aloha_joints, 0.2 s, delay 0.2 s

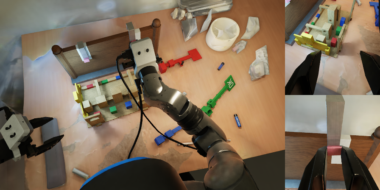R joints -38 -21 14 -15 36 38 -40, 409 -130 175, 98 -8 -18, -7 -100 5, 16. L joints -34 80 -19 0 -49 17 -64, 276 148 152, 20 -83 -53, -97 -25 3, 52. Camera 90 -14 687, 32 -14 -94, -40 -92 0
[-0.589, 1.389, -0.333, -0.006, -0.864, 0.301, -1.115, 0.63, -0.664, -0.361, 0.243, -0.257, 0.631, 0.658, -0.690, 0.19]

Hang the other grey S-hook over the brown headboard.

[-0.595, 1.401, -0.320, 0.008, -0.865, 0.297, -1.116, 0.64, -0.658, -0.351, 0.203, -0.207, 0.664, 0.659, -0.676, 0.00]
